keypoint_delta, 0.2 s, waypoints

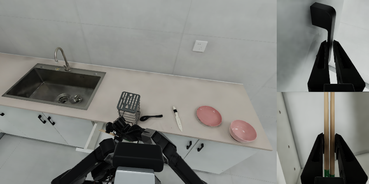R -126 881 421, -49 82 30, 37 -12 92, 14. L -190 1007 278, -11 86 49, -15 47 -87, 8. Camera 876, 2 74 68, 100 -2 0

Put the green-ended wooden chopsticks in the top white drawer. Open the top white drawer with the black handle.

R490605500512502515500504490 L500500500500497508497504494
